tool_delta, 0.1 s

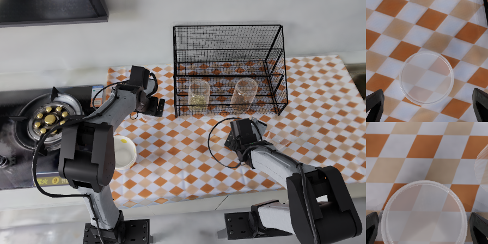R 242 810 341, 28 83 48, 87 0 -49, 97. L -136 765 473, 8 92 39, 98 -1 -18, 98. Camera 827, 0 88 47, 100 0 0

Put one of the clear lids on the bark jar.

R500500500500500500501 L503501502500501500501
